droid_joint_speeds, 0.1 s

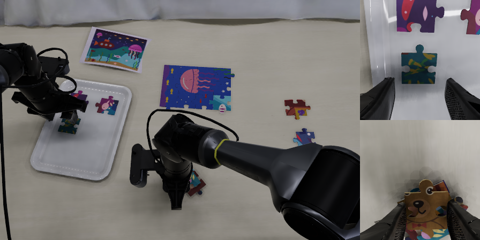R joints 33 120 -79 0 53 -37, 237 10 34, 0 0 -100, 100 1 0, 39. L joints -2 116 -76 -7 54 14, 382 283 56, 3 -7 -100, -17 -98 6, 53. Camera 4 -1 754, 47 0 -88, 1 -100 0

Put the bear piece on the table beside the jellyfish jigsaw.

[0.00, -0.01, 0.00, 0.00, 0.01, 0.00, 0.67, 0.00, 0.00, 0.00, 0.00, 0.00, 0.00, 0.47]
